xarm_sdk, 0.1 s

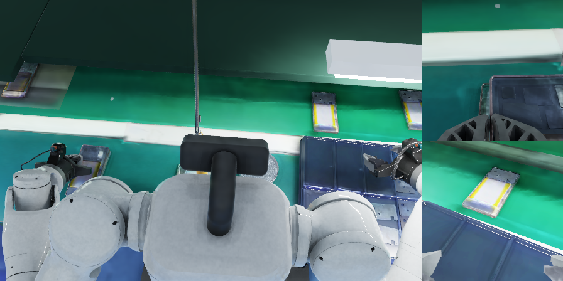R 364 -407 145, 76 31 -57, 39 -92 2, 79. L 323 429 65, 78 -1 -62, -2 -100 -1, 1. Camera -246 -12 1044, 56 5 -83, 10 -100 0
right.set_servo_cartesian([363.9, -407.5, 144.7, 178.5, -55.5, 24.2])
right.set_gripper_position(850)
left.set_servo_cartesian([322.8, 429.5, 65.3, -178.8, -51.4, -2.2])
left.set_gripper_position(15)

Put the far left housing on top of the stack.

left.set_servo_cartesian([319.4, 417.2, 57.5, -179.6, -50.0, -5.2])
left.set_gripper_position(0)
